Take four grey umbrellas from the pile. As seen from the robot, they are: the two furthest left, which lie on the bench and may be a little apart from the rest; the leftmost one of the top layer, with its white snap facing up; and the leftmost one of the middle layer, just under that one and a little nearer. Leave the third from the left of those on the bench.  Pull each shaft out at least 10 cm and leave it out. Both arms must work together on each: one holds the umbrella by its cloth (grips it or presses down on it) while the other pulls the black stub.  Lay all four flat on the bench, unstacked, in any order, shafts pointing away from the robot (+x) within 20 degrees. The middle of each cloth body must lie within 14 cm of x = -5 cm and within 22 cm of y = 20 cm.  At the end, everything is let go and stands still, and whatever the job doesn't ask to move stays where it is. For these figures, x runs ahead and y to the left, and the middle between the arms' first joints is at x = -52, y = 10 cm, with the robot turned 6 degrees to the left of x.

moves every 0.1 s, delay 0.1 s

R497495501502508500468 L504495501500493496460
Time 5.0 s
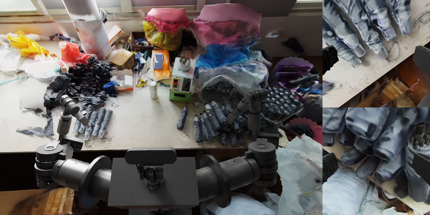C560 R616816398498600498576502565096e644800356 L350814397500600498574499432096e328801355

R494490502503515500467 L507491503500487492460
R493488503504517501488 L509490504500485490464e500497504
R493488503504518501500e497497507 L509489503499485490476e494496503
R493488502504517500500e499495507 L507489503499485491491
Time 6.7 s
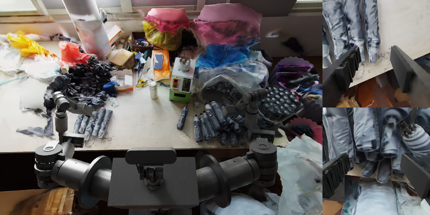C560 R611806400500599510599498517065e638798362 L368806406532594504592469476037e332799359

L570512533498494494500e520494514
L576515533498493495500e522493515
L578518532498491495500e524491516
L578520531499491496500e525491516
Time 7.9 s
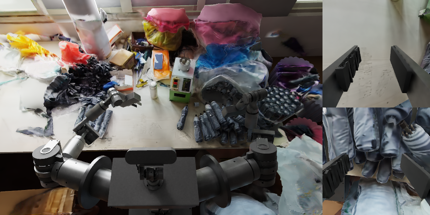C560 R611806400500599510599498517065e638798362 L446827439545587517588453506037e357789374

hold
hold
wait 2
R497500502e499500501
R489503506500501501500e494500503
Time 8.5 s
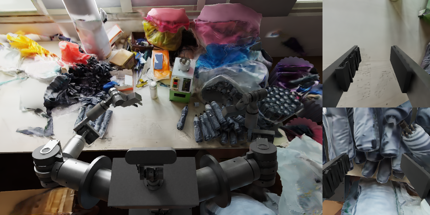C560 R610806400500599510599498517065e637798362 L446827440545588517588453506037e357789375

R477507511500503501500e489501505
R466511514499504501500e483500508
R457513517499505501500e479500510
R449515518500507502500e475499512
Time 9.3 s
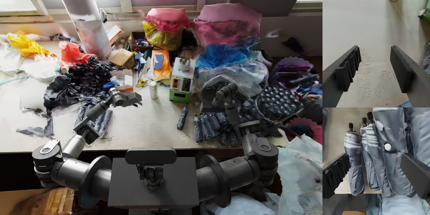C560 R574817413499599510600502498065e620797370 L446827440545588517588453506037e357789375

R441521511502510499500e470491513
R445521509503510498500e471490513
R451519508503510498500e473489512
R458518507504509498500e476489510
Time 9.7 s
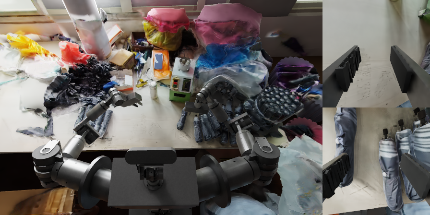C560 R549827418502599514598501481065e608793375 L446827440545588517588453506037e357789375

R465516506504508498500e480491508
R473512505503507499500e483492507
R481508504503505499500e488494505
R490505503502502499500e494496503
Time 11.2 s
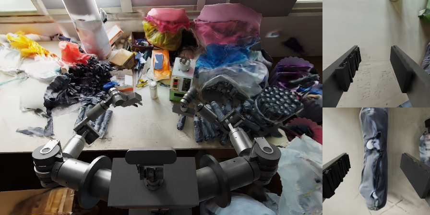C560 R532839421507598520595500468065e596791376 L446827440545588517588453506037e357789375

R498512500
R501511501
R501511502
R501511502e496507493
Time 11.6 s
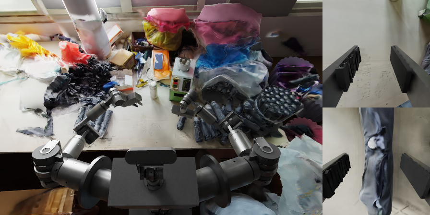C560 R532844422506598520594501467065e596794374 L446827440545588517588453506037e357789375

R501510502e495507492
R500511501
R501511501
R502511501
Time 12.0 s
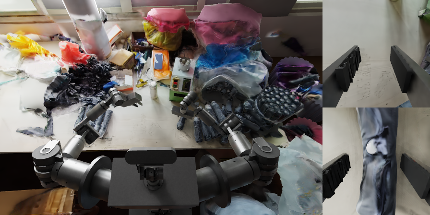C560 R532848422506598520594501467065e595796371 L446827440545588517588453506037e357789375

R501508502
R501506501
R500505501
R500503501e495503495
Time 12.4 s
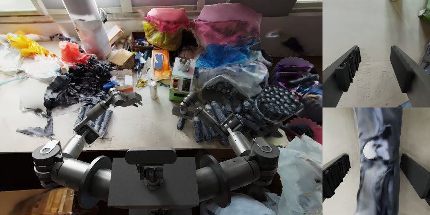C560 R532852423506598520594501467065e595797370 L446827440545588517588453506037e357789375

R500501500500500499460e495504495
R500501499499500500460
R500501500500500500460
R500501500500500500460
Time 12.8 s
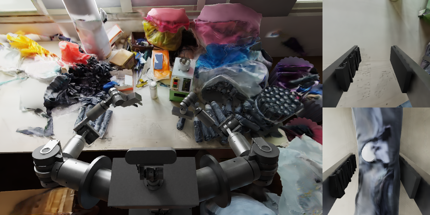C560 R532852423507598520594500467049e594798369 L446827440545588517588453506037e357789375

R500496498500500500460
R499491498
R498490497
R498490496
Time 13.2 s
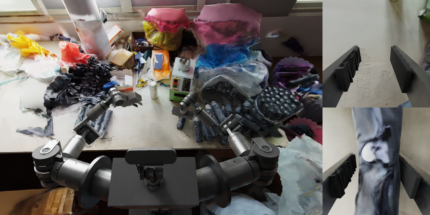C560 R532850422507598520594500467049e594798370 L446827440545588517588453506037e357789375

R498491495
R498491495
R497492494
R497492494e494503495
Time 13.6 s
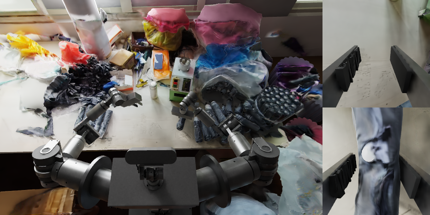C560 R531846420507598520594500467049e593797370 L446827440545588517588453506037e357789375

R498495496e495503495
R499499498
hold
hold
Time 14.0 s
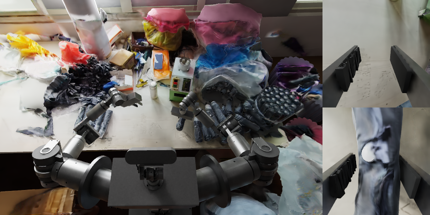C560 R531845419507598520594500467049e591798369 L446827440545588517588453506037e357789375

R493500501500499501490e495499500
R474500502499496503490e484495501
R450499502499493505490e469490502
R430498499500491506490e456485500
R417495495500488507490e447480498
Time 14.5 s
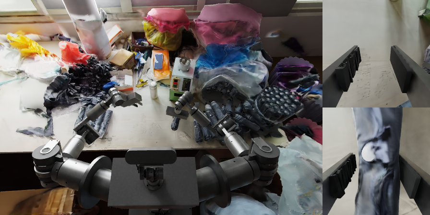C560 R516845420500598519596505474049e582795369 L446827440545588517588453506037e357789375

R409493490500487507490e442476495
R408491485501487507490e441473491
R413490480501487506490e445472487
R423491477502488505490e451473485
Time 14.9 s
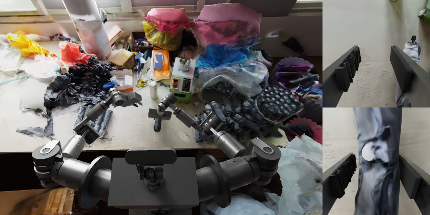C560 R478842415486597519598516492049e560785366 L446827440545588517588453506037e357789375

R436492477503489504490e460476485
R454493481502492502490e470481487
R473495488501495501490e481488491
R490498495e494496496
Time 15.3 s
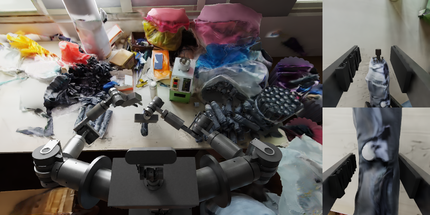C560 R454839407479596519598521506049e544776361 L446827440545588517588453506037e357789375

hold
hold
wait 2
L502505499
L504510498
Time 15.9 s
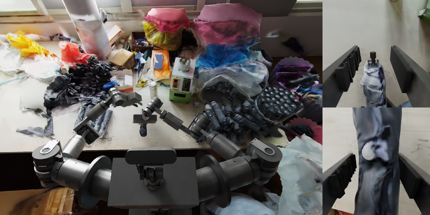C560 R453839406478596519598521508049e543775360 L447827440545588517588453506037e358789375

L505513498
L505513498
L505512497
L505512497
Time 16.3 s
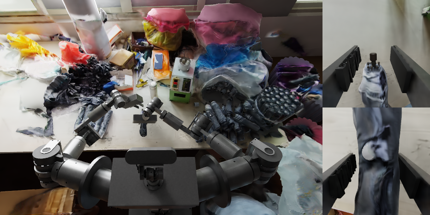C560 R453839406478596519598521508049e543775360 L449832439545587517588453506037e359790373

L505512498
L505512498
Re497502495 L505512497
Re497502494 L504512497
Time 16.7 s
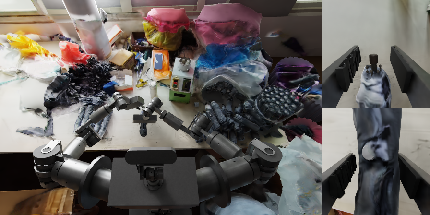C560 R453839406478596519598521508049e543776360 L451837438545587517588453507037e360792372

L503509498500500500463
L502506499500500500463
L501503500500500500488
L500501499500500500489
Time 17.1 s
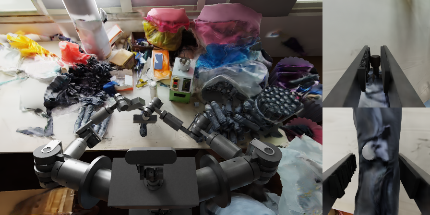C560 R453839406478596519598521507049e542776359 L452840438545587518588453507012e361793371

L500501499500500500489
hold
R500502496 L500503504
R500504492 L500506508
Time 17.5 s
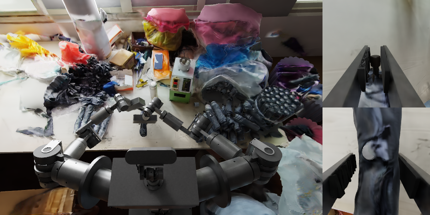C560 R453839405478596519598521507049e542776358 L452841438545587518588453508012e361793371

R500505490 L500507510
R501506490 L500507510
R501506490 L500506510
R501506489 L500506510
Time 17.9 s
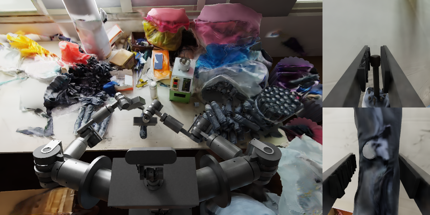C560 R453841402478596519598521507049e543780356 L452844442545587518588453507012e362792372

R501506489 L499506510
R501506490 L499506510
R501506490 L500506510
R501506490 L500506510
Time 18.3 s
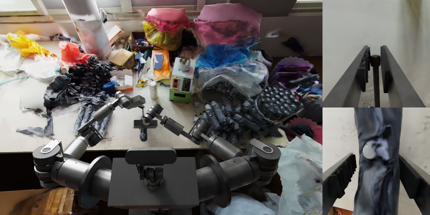C560 R453844397478596519598521508049e544783354 L451847446545587518588453507012e364791373

R500505490 L500507510
R501505489 L500507510
R501506489 L500506510
R501506490 L500506510
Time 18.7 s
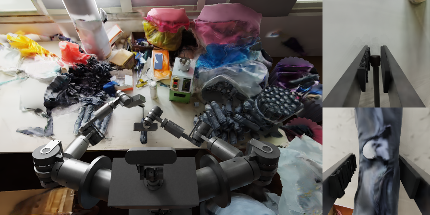C560 R454846393478596519598521507049e545786352 L451850451545587518588453507012e367789374

R500503494500500500504 L500503505500500500525
L500499501500500500525
R500503501 L498496498500500500511
R501507501500501500490 L497494495
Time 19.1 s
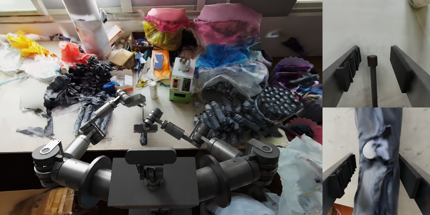C560 R454847391478596519597521508049e546787351 L451850452545587517588453507037e368788375

R501508501 L496494494
R501507501500501500504 L496494494
R500506501 L497494494
R500505501 L497493494
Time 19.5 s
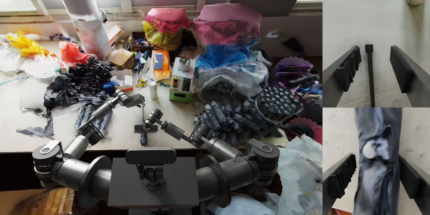C560 R454850391478596519597521508049e546788350 L450847450545587517588453507037e365789374

R501502500500500500514 L501493495
R501501500500501500514 L505493495500500499500
R501501500500501500505 L507493494
L508493495
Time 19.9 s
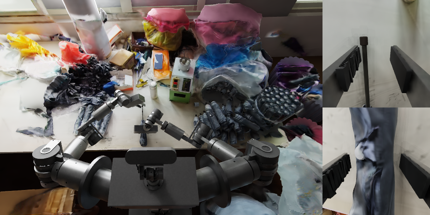C560 R454851391478596520597521508063e546788350 L451844447546587518588452507037e364790374

L508492495500500499500
L508492495
L507493495500500499500
L508493494
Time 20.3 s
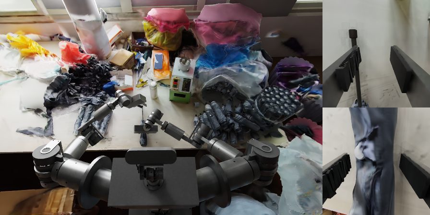C560 R454851391478596520597521508063e546788350 L454841445547587518587451507037e365790374

L508493494500500498500
L508492495
R501494499 L507492495
R502489498 L508492495
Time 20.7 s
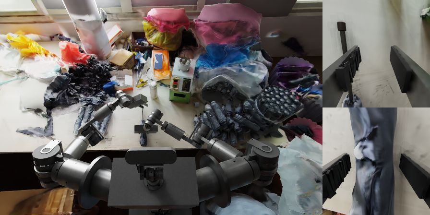C560 R454850391478596520598521507063e546788350 L457838443548586517586450507037e366790373

R503487498 L508493495500500499500
R503486498 L508492495
R502487498 L507491495
R502487497 L507490495
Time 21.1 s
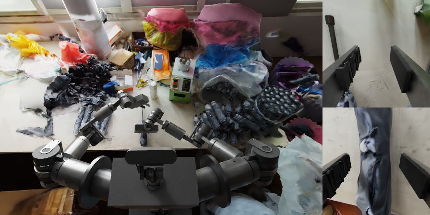C560 R455845390478596520598521507063e547788351 L461834441549585517586449507037e367790374

R503487497 L507490495
R503487498 L508490495
R503487498 L508489495
R503486498 L507489495
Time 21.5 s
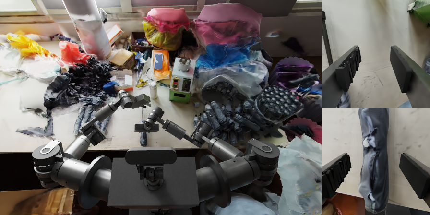C560 R457839389478596520598521507063e547788352 L464830439549585517586449507037e369789374

R501492499 L504494497
R500498500 L501499499
L500500500
hold
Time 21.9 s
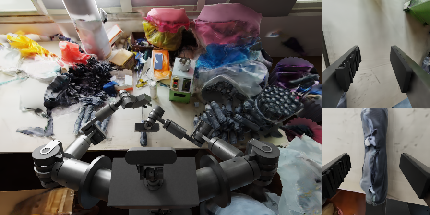C560 R457837388478596520598521507063e548788353 L465828438549585518586449507037e370788374

R503499503e503501503
R515498513500502501500e514504511
R532496525501503501500e529507521
R549495532502504500500e544509530
R563494535502504500500e557509534
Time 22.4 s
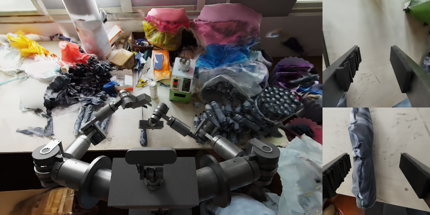C560 R467835395477595521597522505063e557790359 L465828438549585518586449507037e370788374

R576495533502503499500e568508534
R587497525502503497500e577505532
R595499515502502495500e583501527
R599501504501501493500e586498520
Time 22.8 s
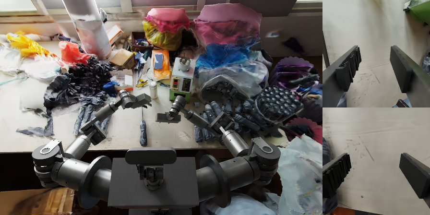C560 R500833406481595524598520501063e586792372 L465828438549585518586449507037e370788374

R599503493500500492500e584494512
R595504485499500492500e579492505
R588504480498500491500e571491499
R574504478498499492500e557491495
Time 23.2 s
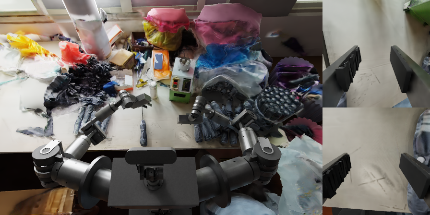C560 R540834401492597523600508501063e619790377 L465828438549585518586449507037e370788374

R555503481498499494500e543492494
R532502489499500496500e524495496
R512501496e508498499
R502500499
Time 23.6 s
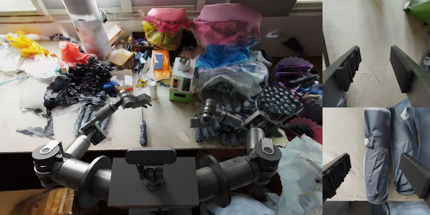C560 R560835395499598521600500502063e635788376 L465828438549585518586449507037e370788374

hold
hold
hold
R495501500500499500460
R489502500500499500460
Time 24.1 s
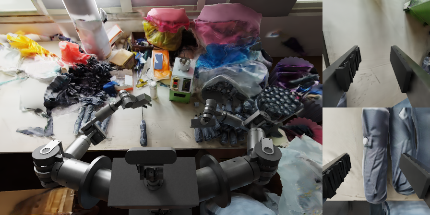C560 R559835395499598521600500502051e635788375 L465828438549585518586449507037e370788374

R487503501500498500461e483514493
R487504501500498500474e482518489
R487506498
R488507499500498500500
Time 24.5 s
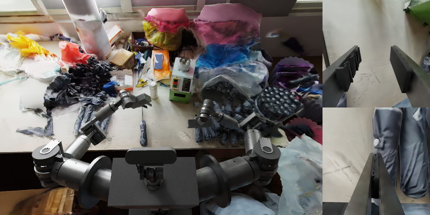C560 R554837395499598521600500504000e629792373 L465828438549585518586449507037e370788374

R490508500e488513491
R491509500500498500500e489515488
R492511498499498500500
R494512500500498500500
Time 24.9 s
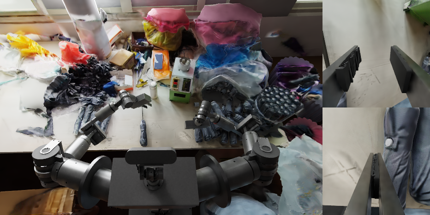C560 R550840395498598521600500507000e625796371 L465828438549585518586449507037e370788374

R496512500500498500500
R498513500500498500500
R499513500500498500500e500510489
R500513500500498500500e500511488
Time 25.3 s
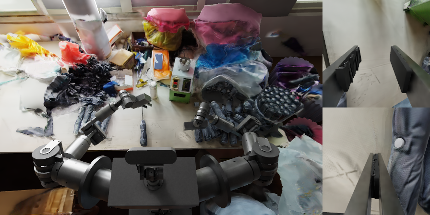C560 R549846396498598521600500510000e625798369 L465828438549585518586449507037e370788374

R500514499499498500500
R502513499
R505509500
R508505501
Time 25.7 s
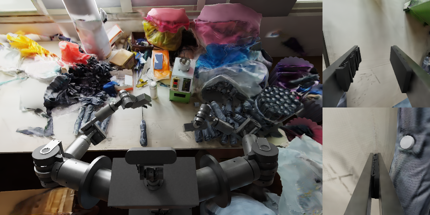C560 R549851395497598520599500512000e626801365 L465828438549585518586449507037e370788374

R507502501
R505501501
R504500501
R505500500
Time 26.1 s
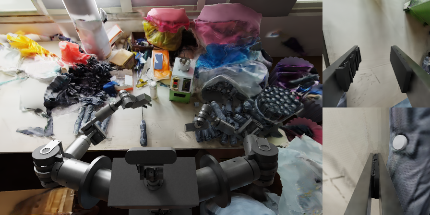C560 R552852396497598520599500512000e628801365 L465828438549585518586449507037e370788374

R503500500
hold
R498494500
R496489500
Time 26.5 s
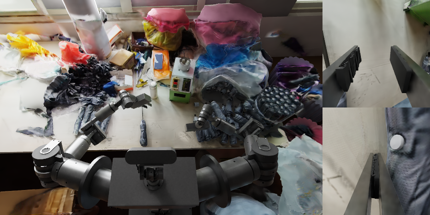C560 R553851396498598520599500512000e629801364 L465828438549585518586449507037e370788374

R497488500e494501501
R499488500e495501501
R499488500
R499488500
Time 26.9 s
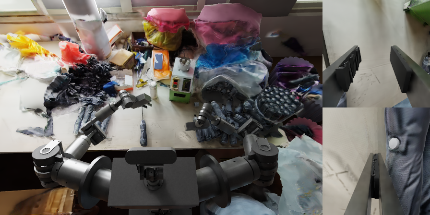C560 R552846396498598520599500512000e627800366 L465828438549585518586449507037e370788374

R499488500
R500488501
R500488501
R499488500
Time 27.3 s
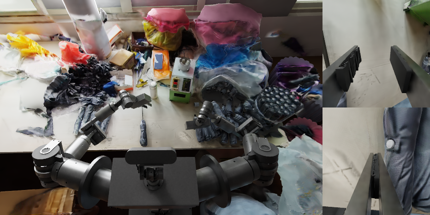C560 R552841396498598520599500512000e625799368 L465828438549585518586449507037e370788374

R499488500
R500488500
R500488501
R499488501e494501500
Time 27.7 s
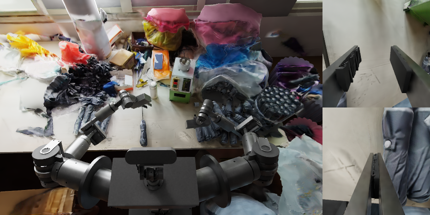C560 R552836396498598520599500512000e624797369 L465828438549585518586449507037e370788374

R499487500501499500540e492502500
R499487499500499500540
R500487500500500500534
R499486501500500500514
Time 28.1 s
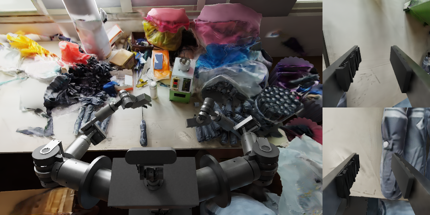C560 R552831396498598520599500513045e621797370 L465828438549585518586449507037e370788374

R499492501
R500498500
R500500500
hold
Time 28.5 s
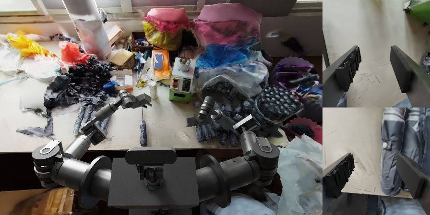C560 R552828396498598520599500513054e622796372 L465828438549585518586449507037e370788374

hold
R511497505e511499499
R538490516499497500500e534494498
R566481526499495500500e557487494
R581474528500495500500e568482489
R576473522501495500500e562481486
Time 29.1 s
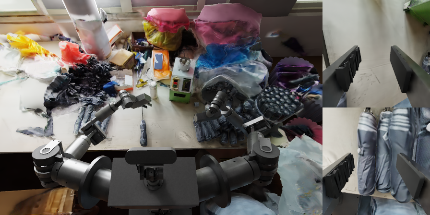C560 R571822403496598519598500519054e636792370 L465828438549585518586449507037e370788374

R551480513502497500500e541487488
R522491505e517494494
R505498501
hold
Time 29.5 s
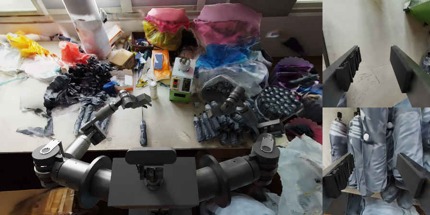C560 R588816408495598520597500522054e651788367 L465828438549585518586449507037e370788374

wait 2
R499506502
R499512503
R499514502
R499513503
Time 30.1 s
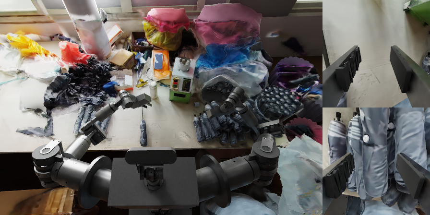C560 R588819409495598521597500523054e652789365 L465828438549585518586449507037e370788374

R500513503500499500500
R500514502e498509492
R500514502e497509492
R498514502
